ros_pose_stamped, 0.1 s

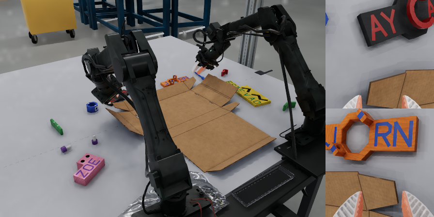R 559 -246 73, 44 43 -79, 3 -89 -46, 33. L 545 188 72, 47 -40 -79, 3 -88 47, 33. Camera -404 589 625, 71 -48 -51, -56 -83 0
right_pose: {position: {x: 0.5590, y: -0.2463, z: 0.0726}, orientation: {x: -0.945, y: 0.042, z: -0.224, w: 0.235}}
right_gripper: {position: 0.0328}
left_pose: {position: {x: 0.5451, y: 0.1875, z: 0.0721}, orientation: {x: 0.943, y: 0.074, z: 0.231, w: 0.229}}
left_gripper: {position: 0.0330}

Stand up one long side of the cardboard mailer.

right_pose: {position: {x: 0.5595, y: -0.2441, z: 0.0711}, orientation: {x: -0.944, y: 0.042, z: -0.226, w: 0.236}}
right_gripper: {position: 0.0317}
left_pose: {position: {x: 0.5454, y: 0.1874, z: 0.0704}, orientation: {x: 0.942, y: 0.073, z: 0.232, w: 0.230}}
left_gripper: {position: 0.0320}
